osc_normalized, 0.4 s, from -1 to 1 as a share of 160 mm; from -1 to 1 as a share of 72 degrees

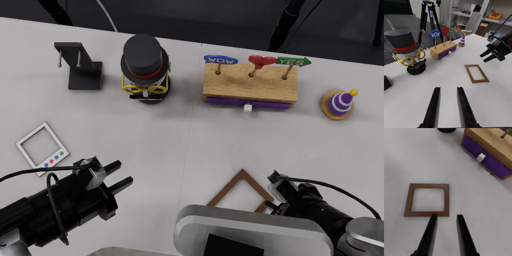R 208 -171 73, 38 46 -80, 77 -64 1, 33. L 207 164 166, 61 -66 -44, -69 -71 11, 28. Camera 129 11 934, 24 3 -97, 13 -99 0

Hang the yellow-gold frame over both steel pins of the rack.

[0.027, 0.034, -0.091, 0.001, 0.003, 0.001, 0.24, 0.000, 0.000, 0.000, 0.000, 0.000, 0.000, 0.34]
